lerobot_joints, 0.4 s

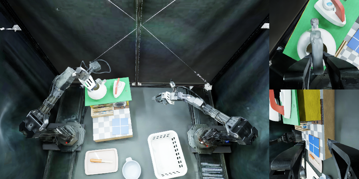R joints -48 -18 41 71 32 -6, 209 -120 235, 19 85 -50, 5 -52 -85, 41. L joints 54 -15 -5 -4 88 11, 258 264 355, 24 -28 -93, -76 -65 0, 18. Camera -218 11 1244, 44 0 -90, 2 -100 0
{"right_j1.pos": -48.5, "right_j2.pos": -18.0, "right_j3.pos": 40.8, "right_j4.pos": 70.8, "right_j5.pos": 31.6, "right_j6.pos": -5.6, "right_grip.pos": 68, "left_j1.pos": 53.6, "left_j2.pos": -14.8, "left_j3.pos": -5.2, "left_j4.pos": -4.2, "left_j5.pos": 88.4, "left_j6.pos": 10.8, "left_grip.pos": 30}

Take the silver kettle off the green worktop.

{"right_j1.pos": -48.5, "right_j2.pos": -18.0, "right_j3.pos": 40.8, "right_j4.pos": 70.8, "right_j5.pos": 31.6, "right_j6.pos": -5.6, "right_grip.pos": 67, "left_j1.pos": 53.6, "left_j2.pos": -13.9, "left_j3.pos": -8.1, "left_j4.pos": -4.3, "left_j5.pos": 90.0, "left_j6.pos": 10.4, "left_grip.pos": 0}
